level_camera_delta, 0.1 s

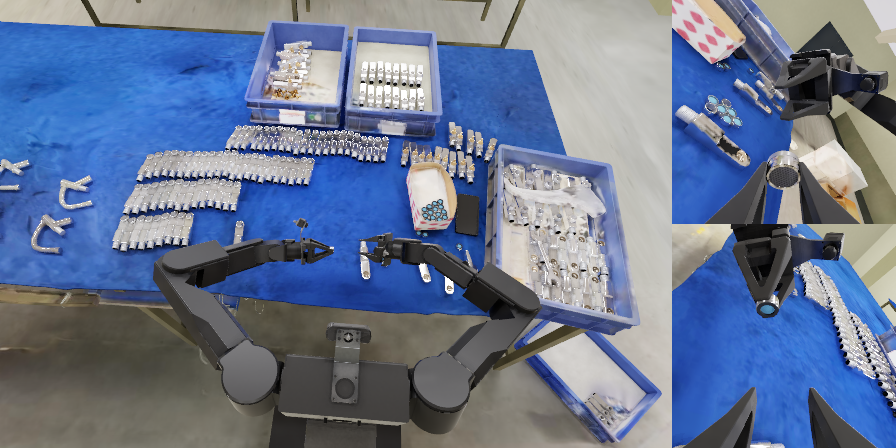R 95 1061 556, -90 32 28, 6 -55 83, 38. L -13 1065 542, 99 9 5, 10 -73 -68, 23. Camera 1220, 1 86 52, 100 -1 0

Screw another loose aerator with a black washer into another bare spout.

R526505497481515487501 L476493507494493524492
